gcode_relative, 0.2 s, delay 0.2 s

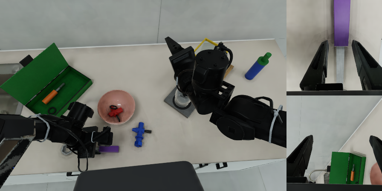R 427 -114 334, 95 19 -25, -17 -36 -92, 76. L 264 145 39, -4 -33 -94, -100 10 0, 34. Camera 98 -2 722, 47 -4 -88, -9 -100 0

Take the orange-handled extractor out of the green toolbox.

T1 G91 G1 X0.0 Y0.0 Z0.0 A0.0 B0.0 C0.0 S77.4
T2 G91 G1 X25.9 Y29.0 Z12.0 A1.6 B-0.6 C6.9 S41.9
